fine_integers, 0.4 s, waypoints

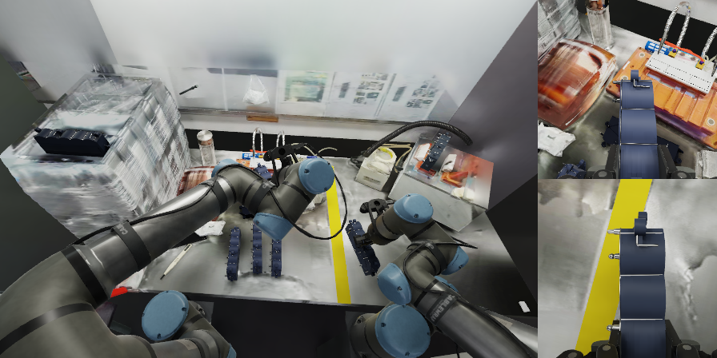R 272 -282 140, 17 5 -98, 26 -97 -1, 35. L 380 56 315, 56 31 -77, 48 -87 -1, 34. Camera -125 52 947, 63 1 -77, 6 -100 3
27185,-28211,14028,-30733,-4077,-2711,3476,37975,5618,31523,-27110,-6974,-9767,3395

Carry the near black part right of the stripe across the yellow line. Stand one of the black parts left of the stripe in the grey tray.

27200,-18220,13975,-31045,-2164,-2710,35,46043,15326,41322,-24298,-11783,-8721,0
